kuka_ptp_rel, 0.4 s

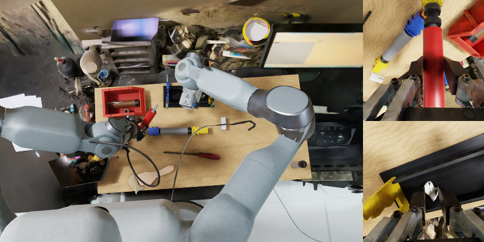R joints 12 50 -83 84 -24 14 -59, 447 -243 179, 1 -11 -99, 36 93 -10, 19. L joints -24 -65 94 -119 64 -19 48, 331 -43 282, 26 -29 -92, 77 64 1, 26. Camera 145 -157 1460, 16 -1 -99, -7 -100 0

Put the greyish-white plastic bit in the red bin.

R: PTP_REL {A1 0.67, A2 -0.50, A3 0.19, A4 1.05, A5 0.38, A6 -0.06, A7 -0.71}
R: GRIP(11.9)
L: GRIP(0.2)
